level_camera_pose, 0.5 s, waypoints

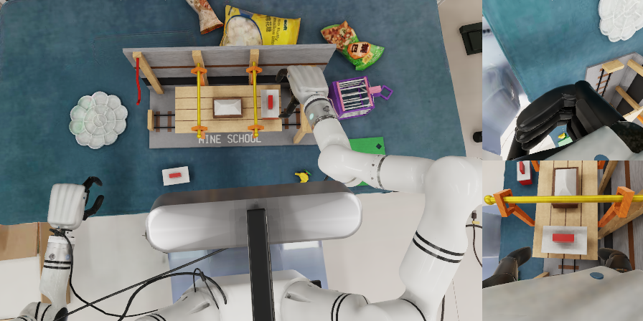R 99 916 295, -49 86 -11, -6 9 99, 88, tips -2 79 137, -11 157 146, -18 70 92, -34 75 80, -51 77 69. L -360 986 71, 47 81 35, 1 -40 92, 25, tips -2 98 117, 17 122 145, 20 69 88, 37 74 78, 53 78 69. Camera 1127, 0 99 15, 100 0 0
R525729324451586489494509599088t500500500i500500500m500500500r500500500l500500500 L410747268547581535501460592025t500500500i500500500m500500500r500500500l500500500

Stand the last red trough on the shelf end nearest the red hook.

R529729324451586490492507599094 L412747269547582532506460592033
